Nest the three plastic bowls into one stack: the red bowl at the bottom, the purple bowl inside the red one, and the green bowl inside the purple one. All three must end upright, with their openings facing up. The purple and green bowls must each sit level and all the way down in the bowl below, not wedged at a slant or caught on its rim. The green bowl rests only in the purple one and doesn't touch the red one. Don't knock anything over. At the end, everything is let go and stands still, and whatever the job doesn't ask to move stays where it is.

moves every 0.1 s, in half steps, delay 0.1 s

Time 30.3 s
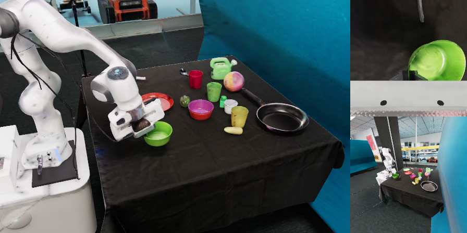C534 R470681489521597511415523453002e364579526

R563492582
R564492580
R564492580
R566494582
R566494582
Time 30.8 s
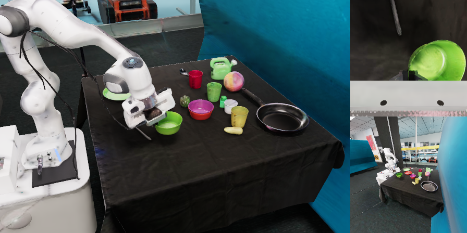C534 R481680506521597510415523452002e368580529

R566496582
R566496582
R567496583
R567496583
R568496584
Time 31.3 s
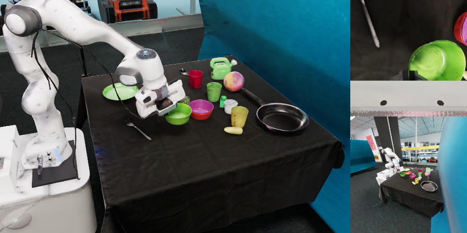C534 R490679519520597510415523452002e374580531

R567496586
R567498586
R567498586
R566500584
R567500583
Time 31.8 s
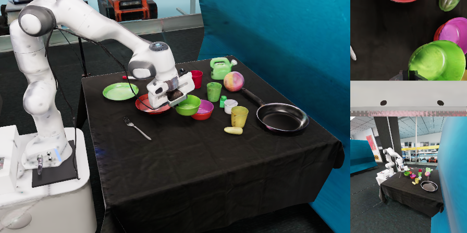C534 R502678537521597511415524453002e383582535

R564504580
R560504573
R553506563
R544504552
R537504542
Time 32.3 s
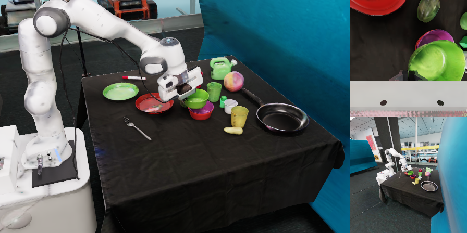C534 R511679550522597512415524453002e391585538

R526500528
R520502523
R516504521
R514506520
R514506523
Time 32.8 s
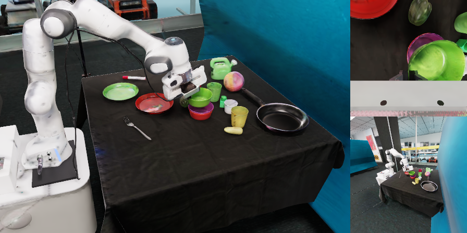C534 R514680553522597511415524453002e394586540

R514508523
R517508523
R514506520
R513502515
R510500510
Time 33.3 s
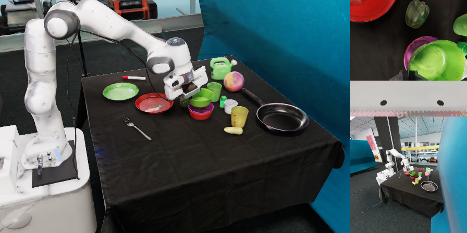C534 R516682556521597512415524453002e396588541

R509496508
R507496507
R506496506
R504498507
R501500504
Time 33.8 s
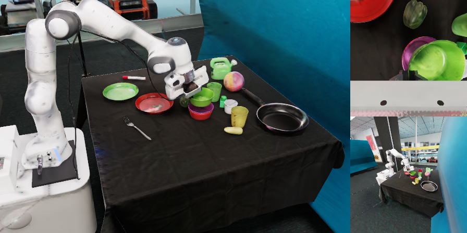C534 R516682557521597511415524453002e397588541

hold
hold
R499500496
hold
hold
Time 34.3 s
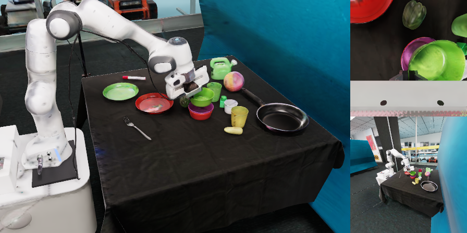C534 R517682557520597511415523454002e398588541

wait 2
R500516500
R499536499
R500548497
R500554497
R501550499
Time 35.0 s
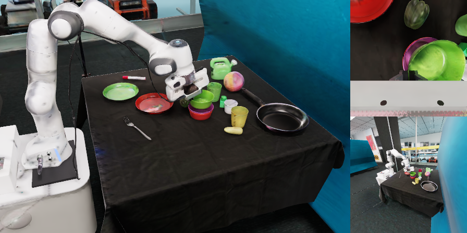C534 R517687557519598510414521454002e399589542

R500534500
R499526501
R496520501
R496520501
R496522501
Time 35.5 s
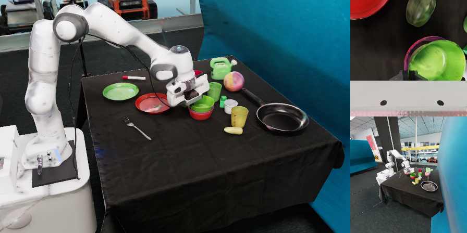C534 R517692557519598509414521454002e402591543

R494524503
R496524504504498496500
R496518504504498496500
R496512504504498496500
R496508504506498497500
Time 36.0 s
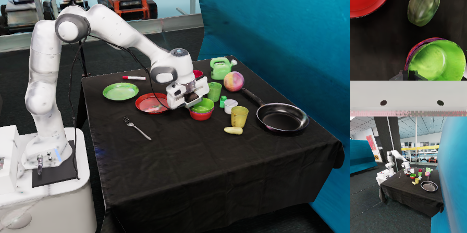C534 R517695556518598509414520454002e404592543

R496504504506498497500
R497504503504498496500
R497504503504498496500
R496504501506498497500
R494502503
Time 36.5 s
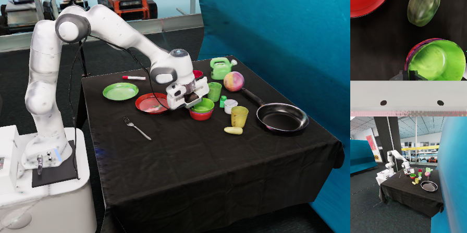C534 R517696557519598509414521453002e404592543

R497500500
R499498499
R497496497
R497496497
R499496499
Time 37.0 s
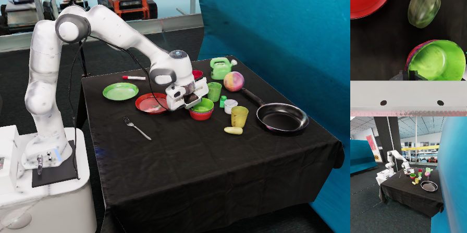C534 R517696557520597511415523453002e404592543

R497496500
R497496500500500500535
R497496500500500500535
R497496500500500500523
hold
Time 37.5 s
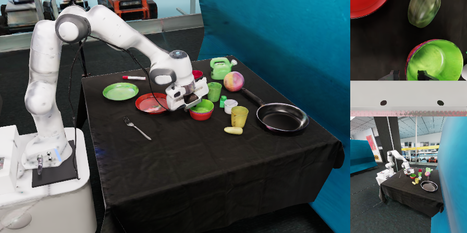C534 R517696557520597511415523453033e404592543

hold
hold
hold
R494458497
R490414496
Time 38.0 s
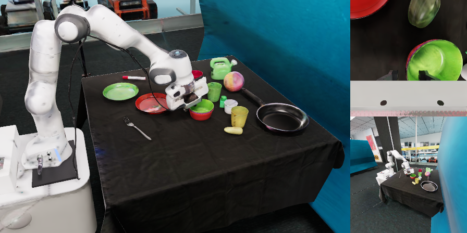C534 R517695557520597511415523453035e402591542

R487372493
R484346490
R487382487
R493430487494504503500
R500480489493504501500
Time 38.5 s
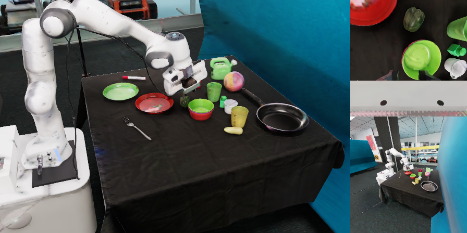C534 R514674557521597515416526452035e393586540

R506510491492504503500
R508518491493504504500
R510516493492504503500
R511510494494504503500
R513506499
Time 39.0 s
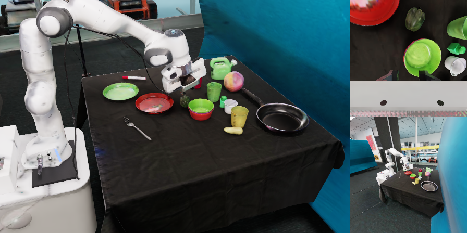C534 R513674556520597512415523453035e391585539

R513500501
R511496503
R506496503
hold
hold
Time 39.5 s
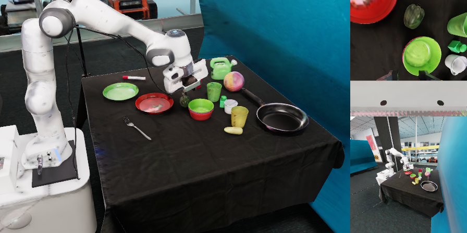C534 R515674556520597511415523454035e393586540

hold
hold
hold
hold
hold
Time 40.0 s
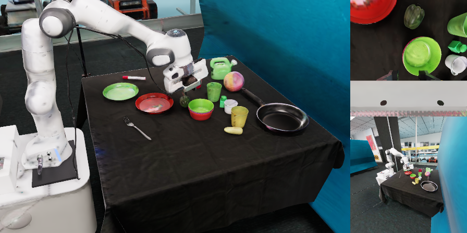C534 R515674556520597511414523454035e393586540

hold
hold
hold
hold
hold
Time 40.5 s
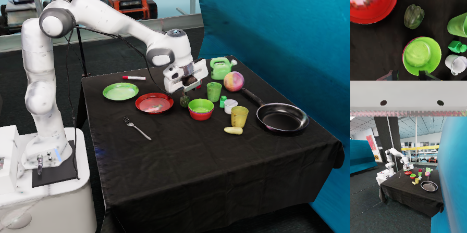C534 R515674556520597511414523454035e393586540

hold
hold
hold
hold
hold
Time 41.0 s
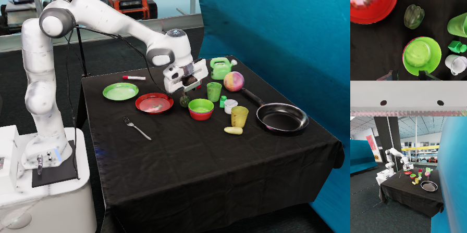C534 R515674556520597511414523454035e393586540

done
